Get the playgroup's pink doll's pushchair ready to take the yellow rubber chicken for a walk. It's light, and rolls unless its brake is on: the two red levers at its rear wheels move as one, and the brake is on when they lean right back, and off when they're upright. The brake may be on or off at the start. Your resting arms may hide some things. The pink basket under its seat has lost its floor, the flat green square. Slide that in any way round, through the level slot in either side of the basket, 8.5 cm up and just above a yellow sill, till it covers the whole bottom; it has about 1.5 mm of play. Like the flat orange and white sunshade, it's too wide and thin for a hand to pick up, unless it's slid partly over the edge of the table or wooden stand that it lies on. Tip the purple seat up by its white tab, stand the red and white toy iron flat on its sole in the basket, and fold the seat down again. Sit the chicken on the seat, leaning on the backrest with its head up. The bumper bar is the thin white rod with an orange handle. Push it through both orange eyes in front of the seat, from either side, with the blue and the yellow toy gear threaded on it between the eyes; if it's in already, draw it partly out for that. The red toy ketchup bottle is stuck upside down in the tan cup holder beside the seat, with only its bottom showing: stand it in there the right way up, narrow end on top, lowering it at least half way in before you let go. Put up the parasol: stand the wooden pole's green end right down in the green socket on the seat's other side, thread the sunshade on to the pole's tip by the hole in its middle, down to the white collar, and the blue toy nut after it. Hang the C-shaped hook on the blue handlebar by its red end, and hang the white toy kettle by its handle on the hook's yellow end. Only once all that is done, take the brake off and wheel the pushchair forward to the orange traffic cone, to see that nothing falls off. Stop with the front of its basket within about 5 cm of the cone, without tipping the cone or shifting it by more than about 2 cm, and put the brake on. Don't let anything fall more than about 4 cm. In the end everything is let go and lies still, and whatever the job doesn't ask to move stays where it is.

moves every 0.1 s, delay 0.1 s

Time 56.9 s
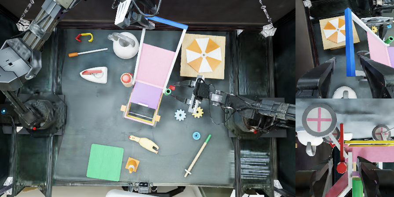C585 R532690273409533524474498404034 L511631322577560477473497404035

R498497504500501501487 L498478495503500496485
R497497502 L495479498503499496500
R498497502 L496479499503499496500
R498498502 L496479498503499496500
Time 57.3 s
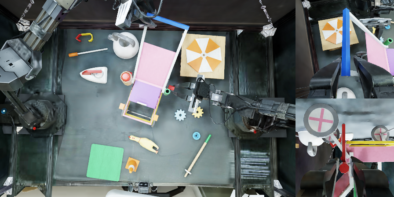C585 R532691273409533525473498404017 L512631321577559476473497404018

R498498503 L496479499503499496506
R499497511 L495480499503499496500
R500497519501502502500 L495481499503499496500
R502498527501503502500 L495481499503499496500
R502498529501502503500 L494481499503499496500
R503502528 L494481498502500497500
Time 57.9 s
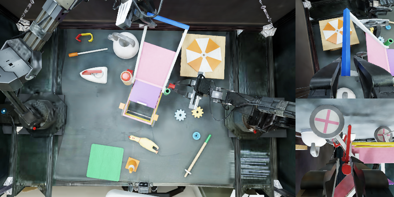C585 R533691277409533525473498404016 L512631321577559477473497404018

R504504528 L494481498503500497500
R503506524 L494481499503500497500
R503506522 L495481499503500496500
R501503515 L495481499503500496500
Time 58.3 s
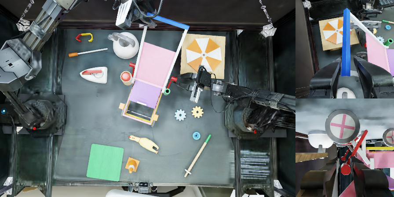C585 R535694284409533525473498404016 L512631321577559477473497404018

R500499510 L494481499503500496500
R500498507 L495482498503500497500
R500499504500501500500 L495481498503500497500
R500499504 L495481498503500496500
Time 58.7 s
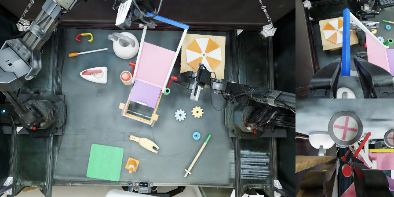C585 R535695286408532525474498404016 L512631321577559477473497404018

R500498505 L496481497503500496500
R500498505 L495481498503500497500
R500498505 L495481498503500497500
R500498505 L495482498503500496500
